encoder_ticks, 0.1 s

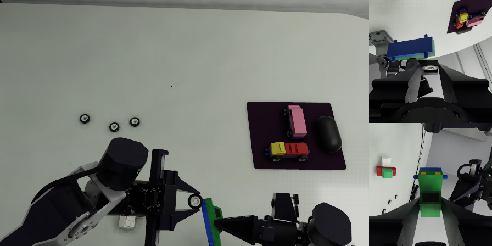R joints 25 57 11 38 -56 68, 160 -51 211, 14 99 -8, -24 11 96, 31. L joints -44 69 62 -36 28 42, 186 3 264, 15 -79 -60, 97 -1 26, 27. Camera 23 16 885, 46 2 -89, 5 -100 1
2338,2700,2174,2481,1414,2824,31,1551,2830,2749,1642,2361,2525,27

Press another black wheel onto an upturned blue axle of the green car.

2338,2700,2174,2481,1414,2824,17,1528,2844,2749,1651,2345,2506,14
